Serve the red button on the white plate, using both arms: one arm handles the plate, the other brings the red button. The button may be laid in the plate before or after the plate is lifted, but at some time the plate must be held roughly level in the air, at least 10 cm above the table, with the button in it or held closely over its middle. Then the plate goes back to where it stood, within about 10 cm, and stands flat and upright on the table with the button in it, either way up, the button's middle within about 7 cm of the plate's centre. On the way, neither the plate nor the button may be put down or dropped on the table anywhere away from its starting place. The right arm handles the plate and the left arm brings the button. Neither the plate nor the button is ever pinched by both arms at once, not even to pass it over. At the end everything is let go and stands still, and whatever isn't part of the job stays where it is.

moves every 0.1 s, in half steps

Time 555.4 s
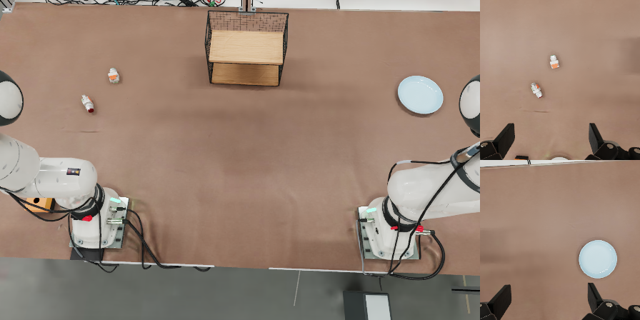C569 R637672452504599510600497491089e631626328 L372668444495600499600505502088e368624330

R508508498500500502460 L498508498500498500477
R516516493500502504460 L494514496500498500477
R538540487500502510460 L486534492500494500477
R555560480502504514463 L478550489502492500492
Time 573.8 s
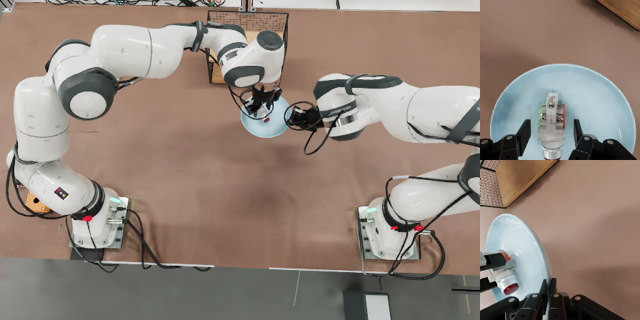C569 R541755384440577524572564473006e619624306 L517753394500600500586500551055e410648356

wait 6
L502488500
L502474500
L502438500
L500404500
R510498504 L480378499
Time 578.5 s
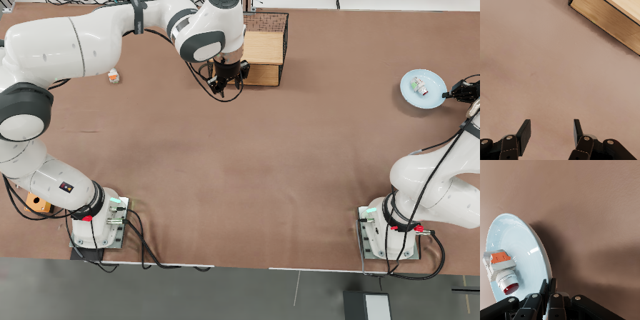C569 R706782429440576526571565474006e671655357 L489721394500600500586500551055e388628336

R514574492494500500493
R512562490494500500493
R512556490494500500493
R510552490494500500493
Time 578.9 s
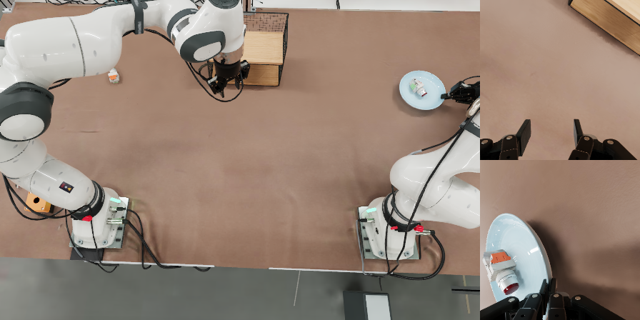C569 R706784429440576526572565475006e672657358 L490721394500600500586500551055e388628336

R510552488494500500493
R510552488494500500493
R510552488494500500493
R508548488494500500493
R506540490
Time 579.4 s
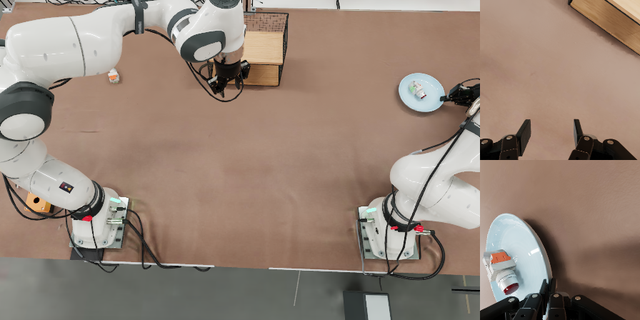C569 R707787428441576526572565473006e673658359 L490721394500600500586500551055e388628336

R502524494
R500508498
hold
R500498496
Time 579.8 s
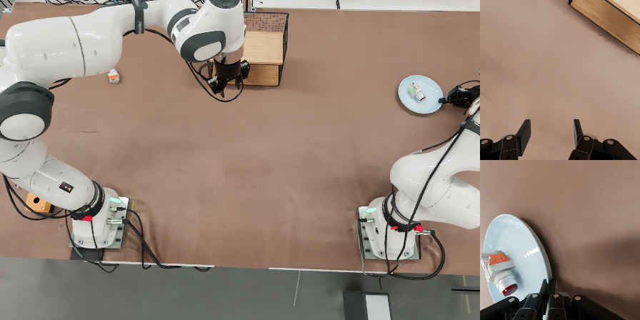C569 R707791428440576525571565473006e674661360 L490721394500600500586500551055e388628336

R500498496
R500498496498500500514
R500498496498500500512
R500498496498500500512
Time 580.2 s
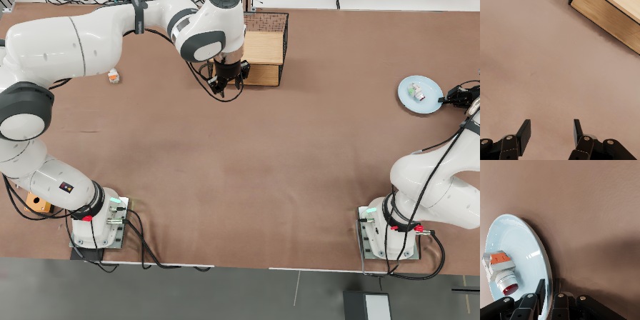C569 R707791428440576525571565473017e674661360 L490721394500600500586500551055e388628336

R498498496
R498498496
R498498496
R498498496
R498498496
R498498496
R498498496
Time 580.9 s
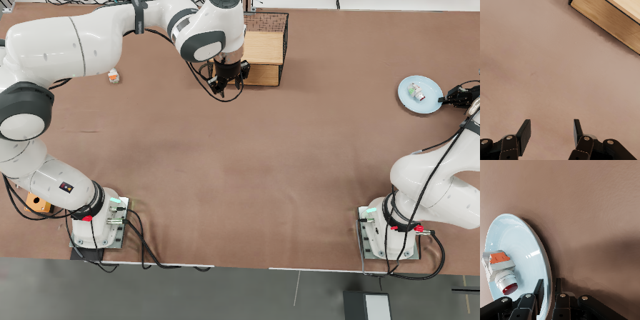C569 R707791428440576524571565473018e674661360 L490721394500600500586500551055e388628336

R498498498
R504490496
R510480494
R522458489
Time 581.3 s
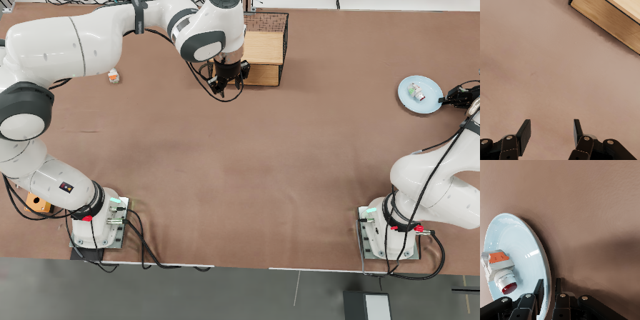C569 R708790427440577524572564472018e674660360 L490721394500600500586500551055e388628336

R534436485
R539410483502500500518
R539394483502500502518
R530386485502500502518
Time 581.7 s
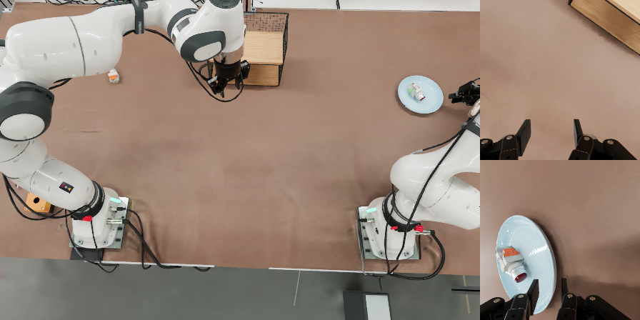C569 R713782425441577523572564472030e674657357 L490721394500600500586500551055e388628336

R522388487502500502505
R512412492
R506434494
R500464496
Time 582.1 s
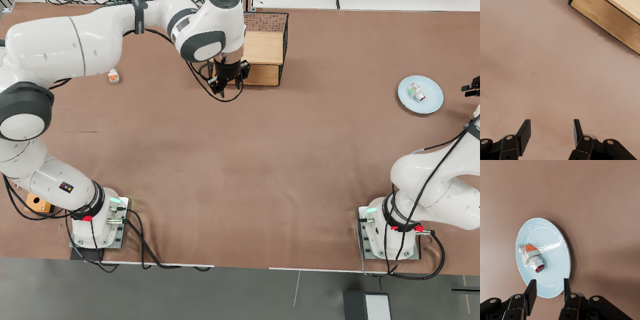C569 R716767424441577524572564473036e672651353 L490721394500600500586500551055e388628336

R498484496
R498494494
R498496494
R498496496
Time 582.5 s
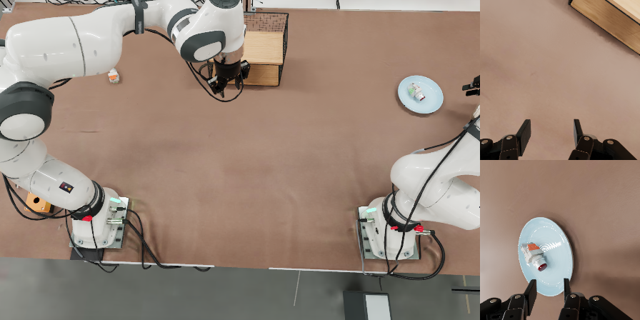C569 R716766424440577524572564473036e672651352 L490721394500600500586500551055e388628336

R500498496
R500498498
hold
hold
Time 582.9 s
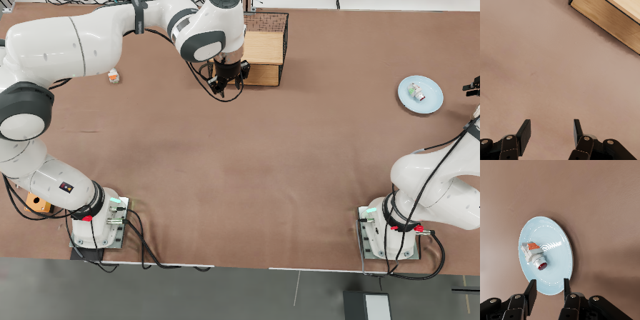C569 R716765424440576524571564472036e672651352 L490721394500600500586500551055e388628336

hold
hold
hold
hold
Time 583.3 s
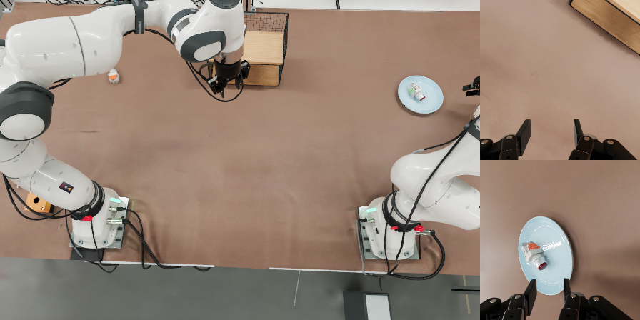C569 R716765424440576524571564472036e672651352 L490721394500600500586500551055e388628336

hold
hold
hold
hold
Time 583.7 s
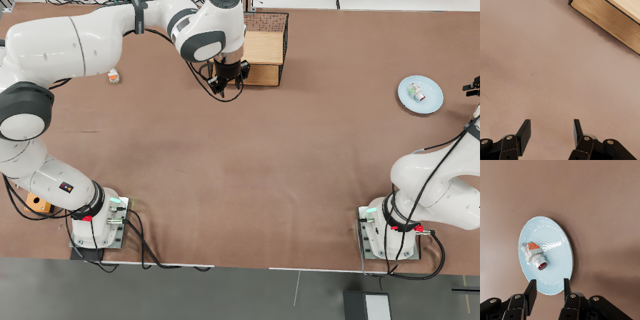C569 R716765424440576524571564472036e672651352 L490721394500600500586500551055e388628336

done
